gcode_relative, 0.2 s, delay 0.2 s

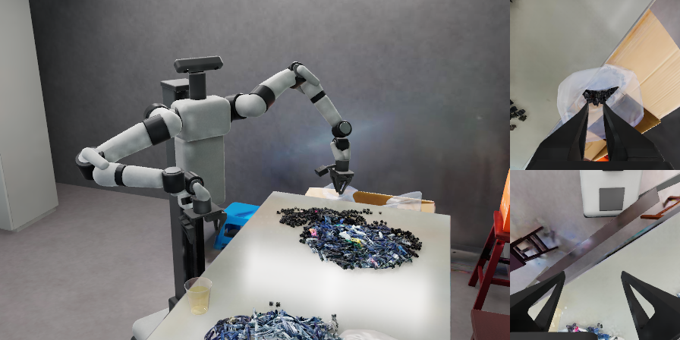R 346 -176 81, -3 4 -100, 4 100 4, 90. L 241 519 29, 1 -6 -100, -94 33 -3, 23. Base. Camera 1565 -864 806, -76 55 -34, 59 81 0

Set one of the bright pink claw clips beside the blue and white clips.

T1 G91 G1 X0.0 Y0.0 Z0.0 A0.0 B0.0 C0.0 S88.7
T2 G91 G1 X19.7 Y-9.7 Z36.9 A-4.2 B0.3 C7.4 S23.2
